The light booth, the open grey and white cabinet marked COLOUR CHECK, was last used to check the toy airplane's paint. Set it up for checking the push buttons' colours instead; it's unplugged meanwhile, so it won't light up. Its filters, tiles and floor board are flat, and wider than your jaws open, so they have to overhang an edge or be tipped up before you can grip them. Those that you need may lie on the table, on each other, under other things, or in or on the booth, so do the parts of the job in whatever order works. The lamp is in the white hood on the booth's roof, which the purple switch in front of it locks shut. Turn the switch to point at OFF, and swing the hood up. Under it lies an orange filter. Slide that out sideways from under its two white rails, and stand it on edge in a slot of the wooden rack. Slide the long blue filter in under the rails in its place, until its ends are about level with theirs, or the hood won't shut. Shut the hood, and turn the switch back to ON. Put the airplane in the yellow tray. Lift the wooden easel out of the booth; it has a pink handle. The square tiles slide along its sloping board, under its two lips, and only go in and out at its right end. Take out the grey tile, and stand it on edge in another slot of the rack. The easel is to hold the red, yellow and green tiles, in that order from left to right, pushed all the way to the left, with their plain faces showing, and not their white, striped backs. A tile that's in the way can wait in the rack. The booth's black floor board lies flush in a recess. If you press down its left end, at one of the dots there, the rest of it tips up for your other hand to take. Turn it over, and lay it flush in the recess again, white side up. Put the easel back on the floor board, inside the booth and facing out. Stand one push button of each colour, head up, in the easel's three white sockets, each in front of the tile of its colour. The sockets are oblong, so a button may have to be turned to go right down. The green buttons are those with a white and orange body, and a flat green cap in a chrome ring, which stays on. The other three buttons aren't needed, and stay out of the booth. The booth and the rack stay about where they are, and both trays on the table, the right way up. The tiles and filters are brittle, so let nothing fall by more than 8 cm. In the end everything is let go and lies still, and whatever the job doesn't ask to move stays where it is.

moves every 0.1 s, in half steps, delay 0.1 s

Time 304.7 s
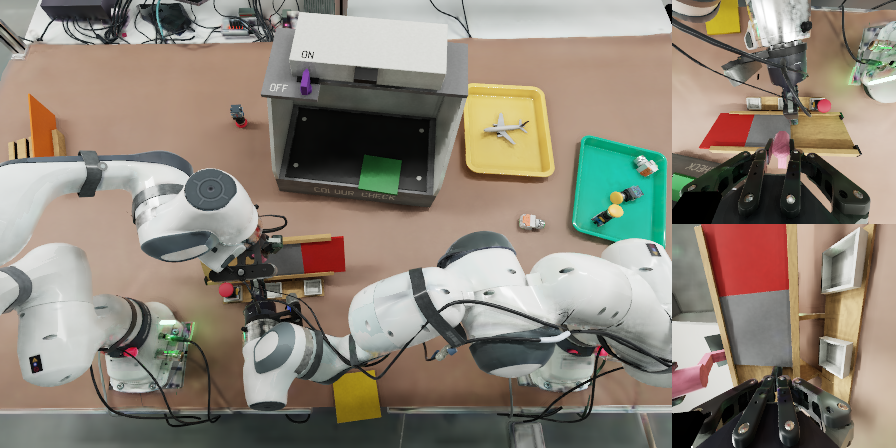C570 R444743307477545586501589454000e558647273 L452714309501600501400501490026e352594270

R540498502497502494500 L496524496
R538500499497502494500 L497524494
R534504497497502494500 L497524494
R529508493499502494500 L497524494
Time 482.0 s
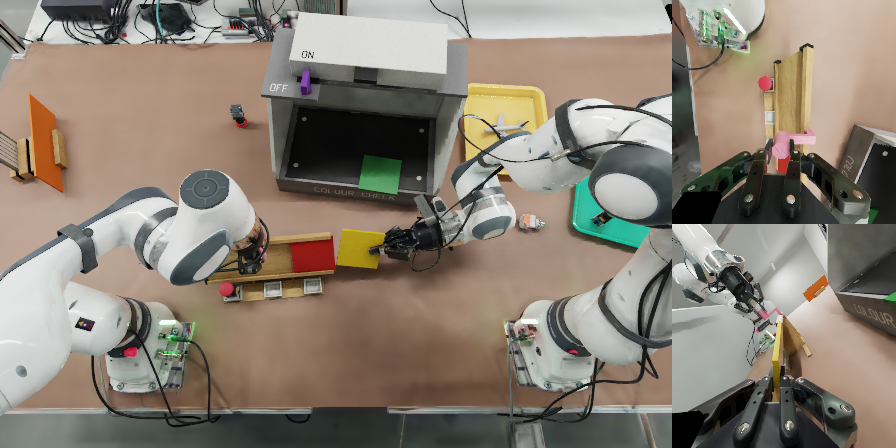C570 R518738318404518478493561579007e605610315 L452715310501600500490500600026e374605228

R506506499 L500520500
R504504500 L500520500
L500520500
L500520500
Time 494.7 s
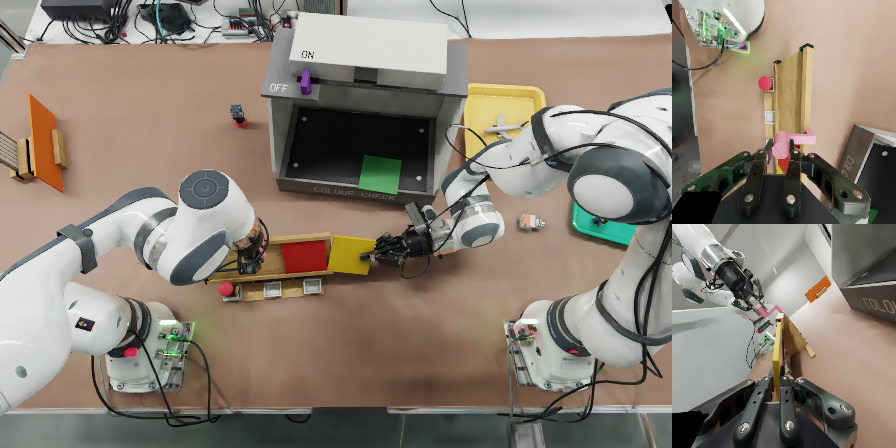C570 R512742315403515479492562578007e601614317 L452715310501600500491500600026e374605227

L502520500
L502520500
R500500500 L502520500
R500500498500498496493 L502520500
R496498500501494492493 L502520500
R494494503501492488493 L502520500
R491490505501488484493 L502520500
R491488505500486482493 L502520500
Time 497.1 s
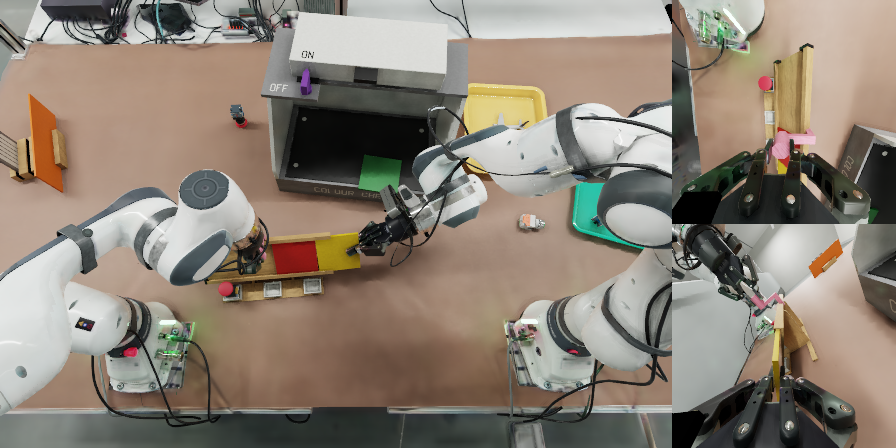C570 R504738317413535464492560579007e602607307 L452715310501600500491500600026e374605227

R508498503499496494493 L502520500
R508498501498498496493 L502520500
R508500501 L502520500
R508500499 L502520500
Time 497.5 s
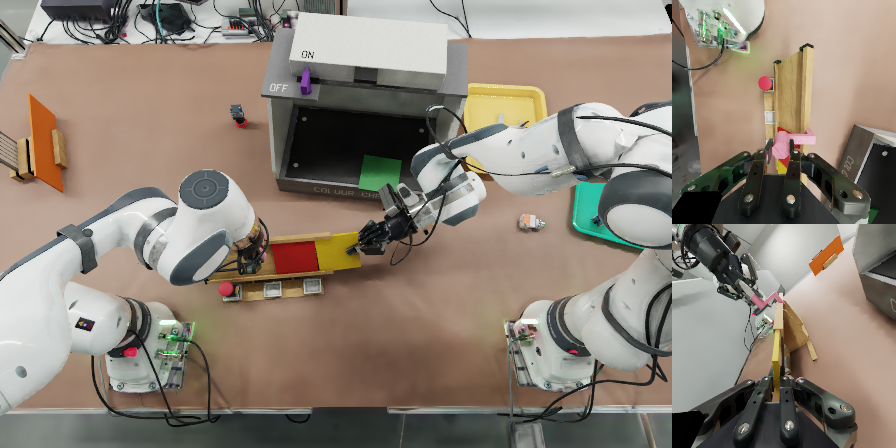C570 R504738317415537463492561579007e602607307 L452715310501600500491500600026e374605227

R508500499 L502520500
R506500499 L502520500
R506502499 L502520500
R506502499 L502520500
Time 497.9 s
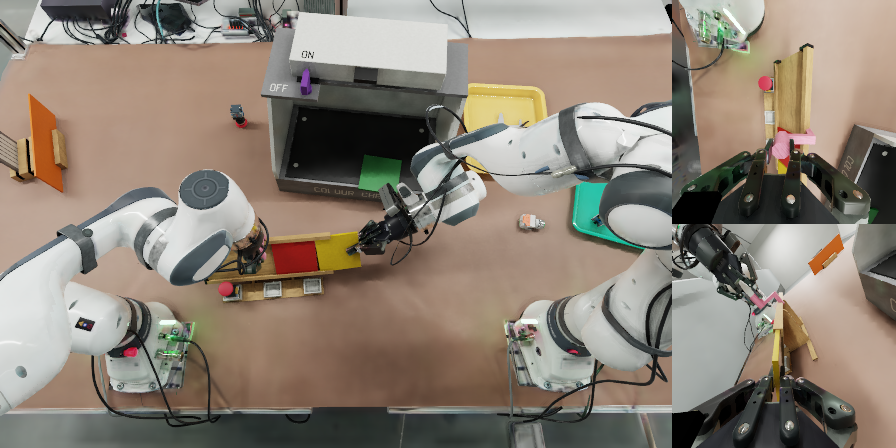C570 R504738317415537463493561579007e602607307 L452715310501600500491500600026e374605227

R506502499 L502520500
R502502498498502502493 L502520500
R496504498497506506493 L502520500
R490506495497508508493 L502520500
R484506495499510510493 L502520500
R478506494499508510493 L502520500
R470506495499508510493 L502520500
R468504497499506508493 L502520500
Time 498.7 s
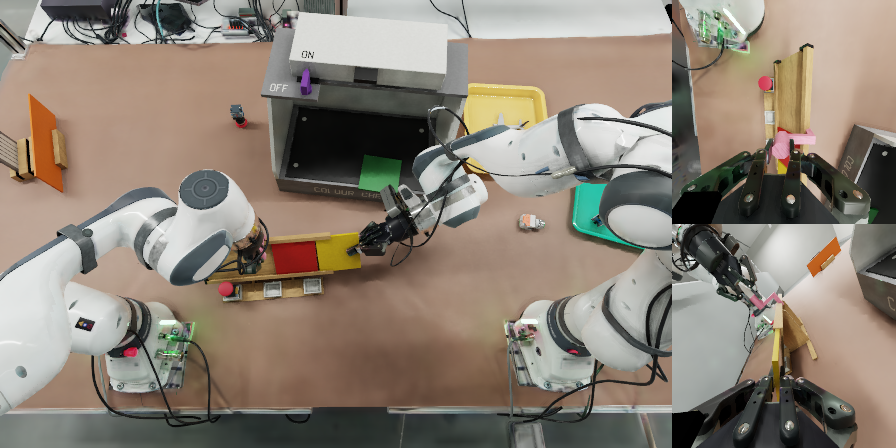C570 R504738317414536465494562578007e602607307 L452715310501600500491500600026e374605227

R462506497501504508493 L502520500
R458506496501504508493 L502520500
R456506496501504508493 L502520500
R456506498501504508493 L502520500
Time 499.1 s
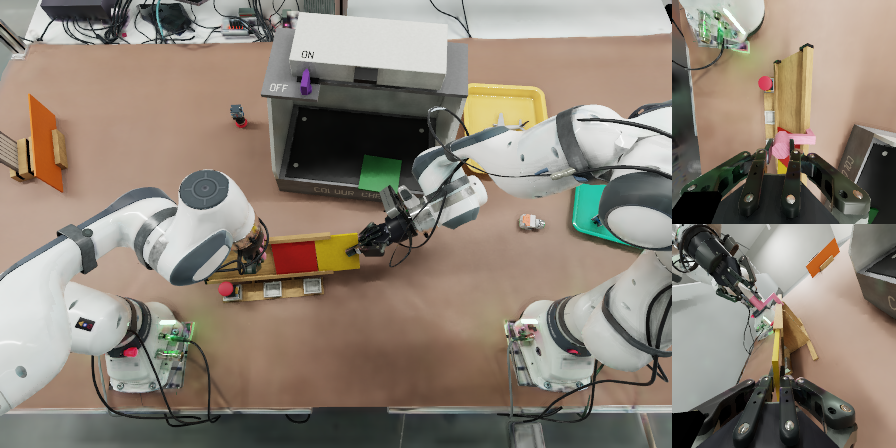C570 R503738317413536466495562578007e602607307 L452715310501600500491500600026e374605227

R458506498501502508493 L502520500
R460506498501502508493 L502520500
R462506499501502508493 L502520500
R462506499501502508493 L502520500
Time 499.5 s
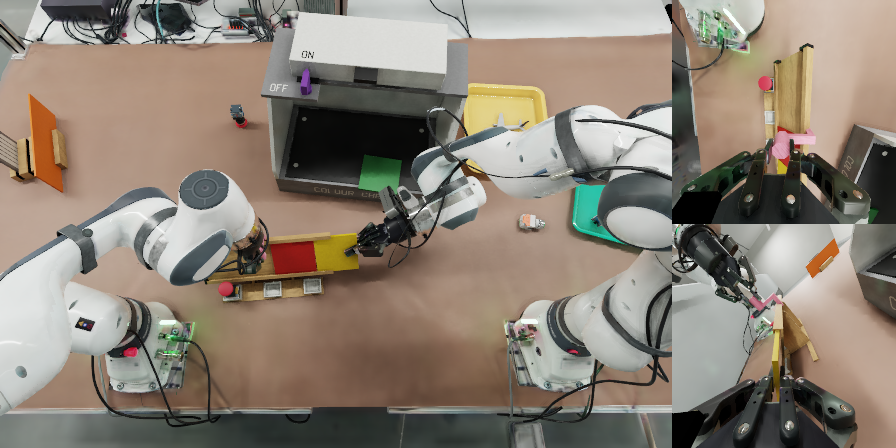C570 R502738317413535466494562578007e601608307 L452715310501600500491500600026e374605227

R464504499501502508493 L502520500
R468506499501502506493 L502520500
R478504500 L502520500
R490502501 L502520500
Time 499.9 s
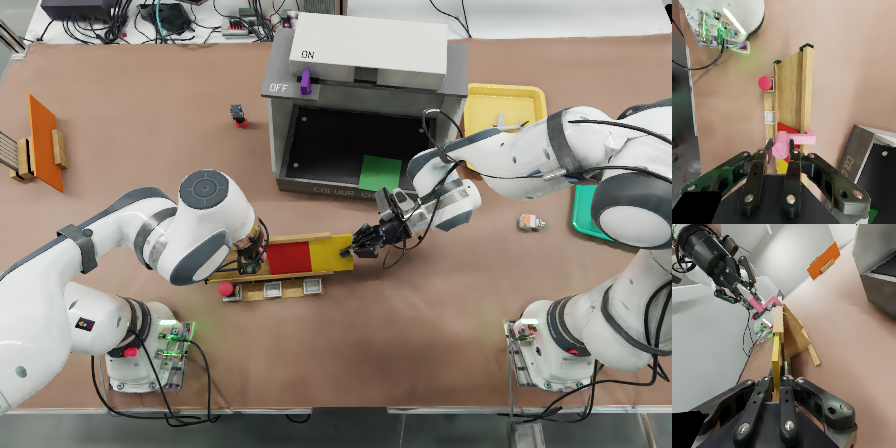C570 R498738316412533467493561579007e600609308 L452715310501600500491500600026e374605227

L502520500
R504500502 L502520500
R504500502 L502520500
R504500502 L502520500
R504500502 L502520500
R504500502 L502520500
R504500502 L502520500
R504500502 L502520500
R504500502 L502520500
R504500502 L502520500
R504500502500500500523 L502520500
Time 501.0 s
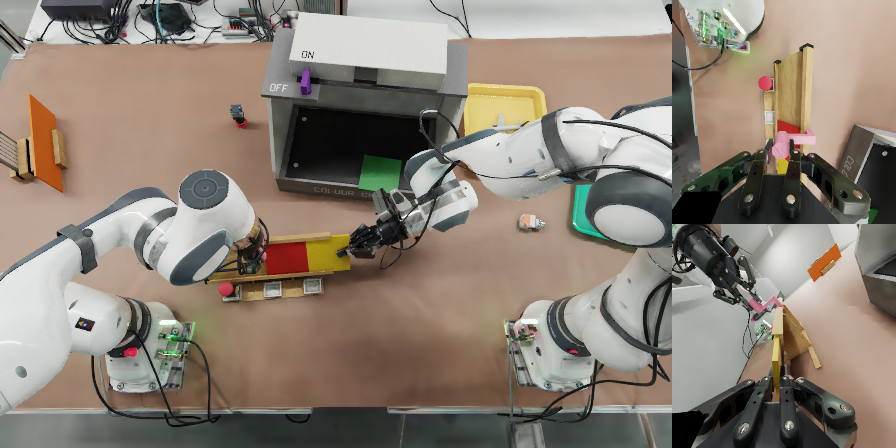C570 R498738316412533467493561579007e599609308 L452715310501600500491500600026e374605227

R504500502500500500523 L502520500
R504500502500500500523 L502520500
R504500500500500500511 L502520500
R502498496 L502520500
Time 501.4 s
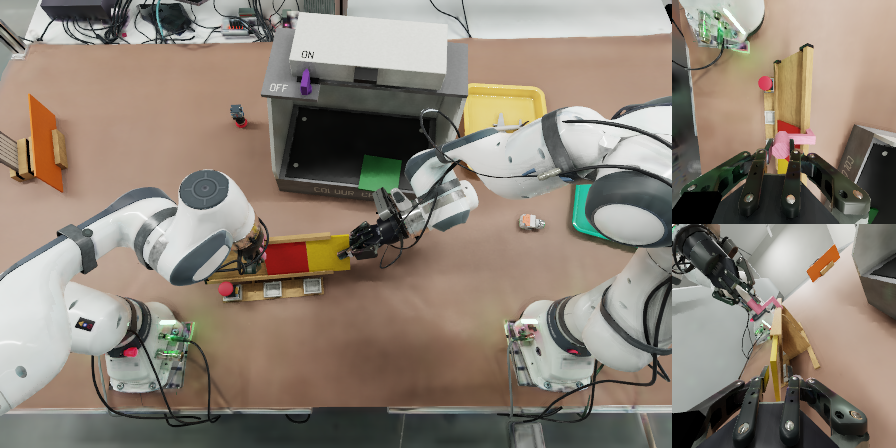C570 R498739317411533467494561579030e600609309 L452715310501600500491500600026e374605227

R503498494 L502520500
R503498494 L502520500
R503498494 L502520500
R502498496 L502520500
R500498496 L502520500
R500496496 L502520500
R520488504 L502520500
R541480512 L502520500
R562470522502498500500 L502520500
R580460527504494498500 L502520500
R578458527517484491500 L502520500
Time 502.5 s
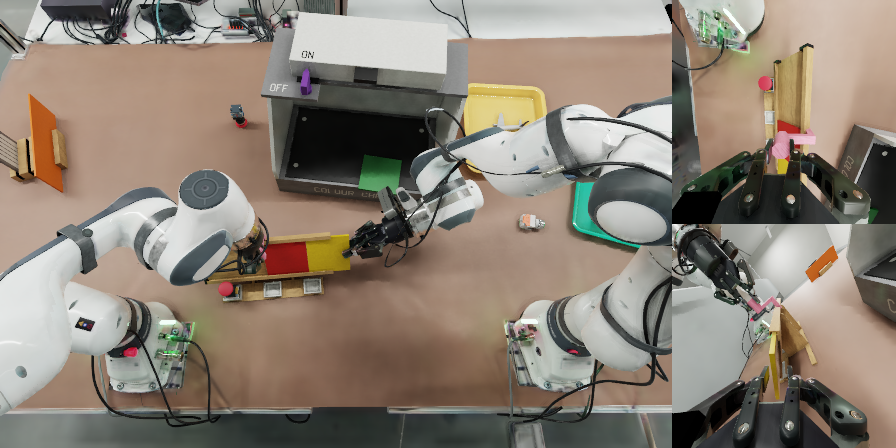C570 R504738319411533467494561579030e602608308 L452715310501600500491500600026e374605227

R570458522526476484500 L502520500
R559462519532470479508 L502520500
R551468519534468475508 L502520500
R542472520532472475509 L502520500
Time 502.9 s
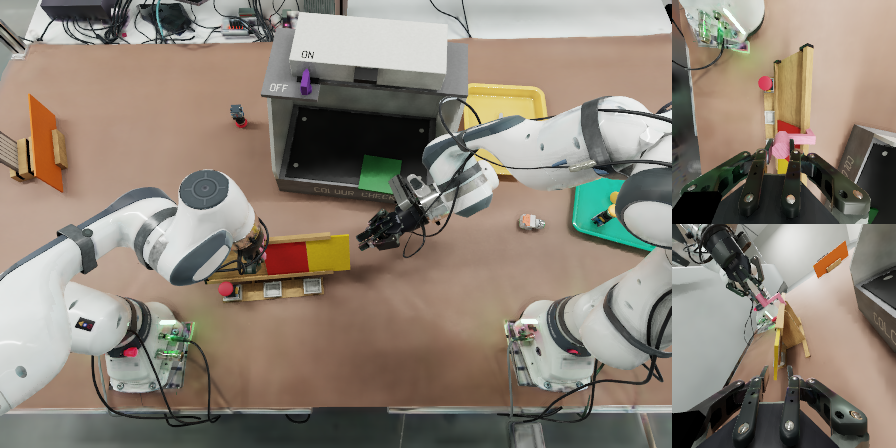C570 R514734323420545460484548586037e608603303 L452715310501600500491500600026e374605227

R538476521530476477500 L502520500
R536480525532474477506 L502520500
R538482529534472475500 L502520500
R535480535537472473507 L502520500
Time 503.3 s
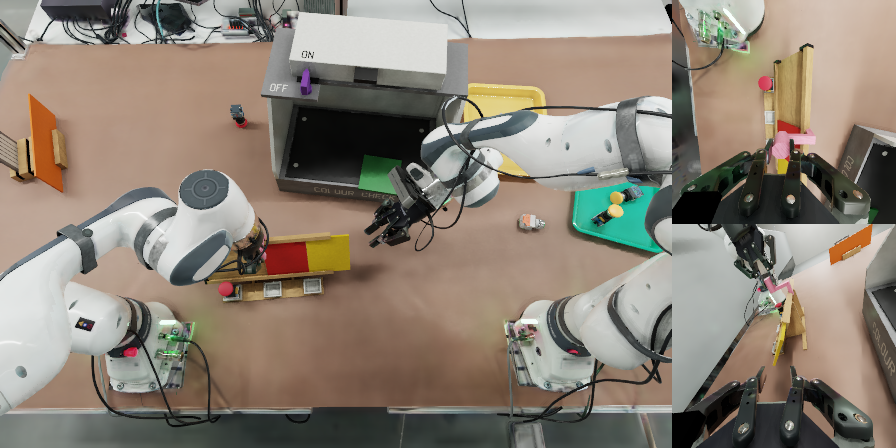C570 R519733325430557458476537590043e612600298 L452715310501600500491500600026e374605227

R528476543539472473500 L502520500
R524474546540472475506 L502520500
R520474548540472475500 L502520500
R518474548538476477506 L502520500
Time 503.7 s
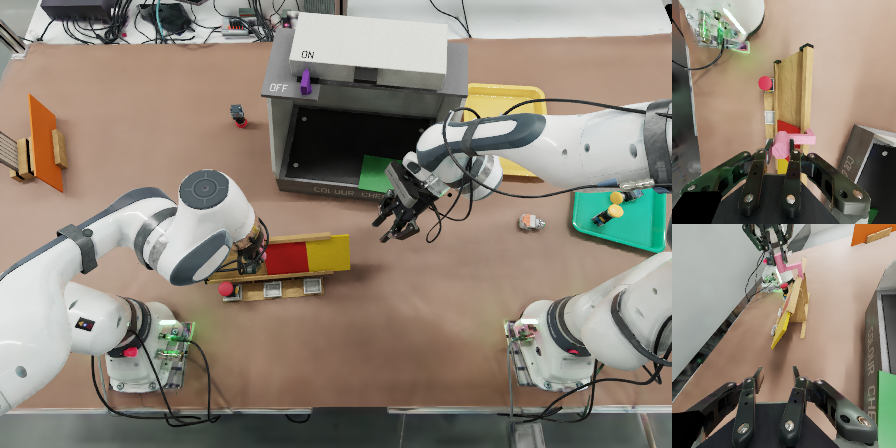C570 R525731329446574459462522590049e615597294 L452715310501600500491500600026e374605227

R514476547534478479500 L502520500
R513476551536478481506 L502520500
R513474555538476479500 L502520500
R509474555536478481505 L502520500
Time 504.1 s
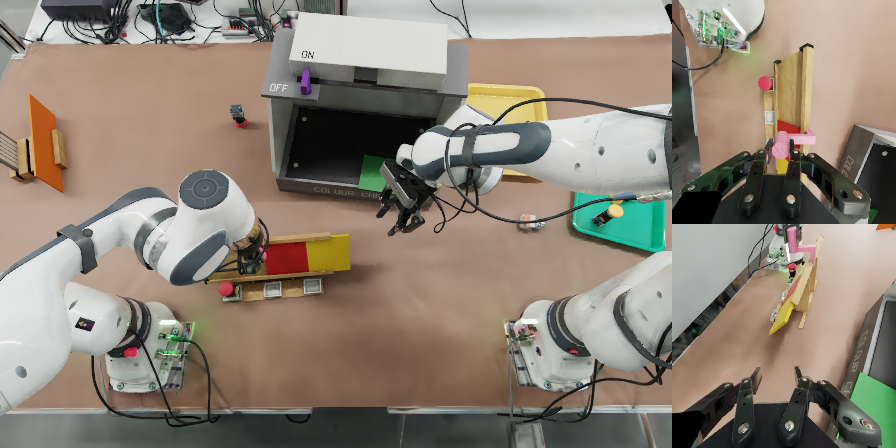C570 R529730335460585466450511586055e617596291 L452715310501600500491500600026e374605227

R505472555534480481500 L502520500
R503472556536478481505 L502520500
R504470563540476481500 L502520500
R500470562538478483506 L502520500
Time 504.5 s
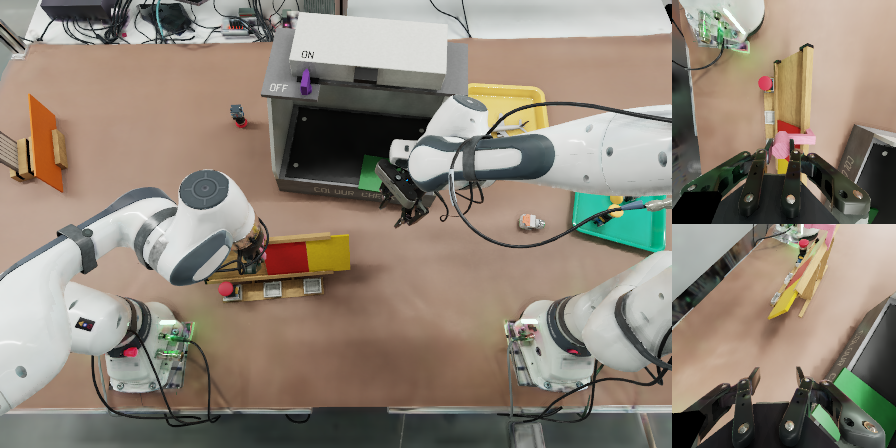C570 R531729340471592474440504580060e617596290 L452715310501600500491500600026e374605227

R499470558535480485500 L502520500
R496468562538478483505 L502520500
R496468566540476483500 L502520500
R492468566539478485500 L502520500
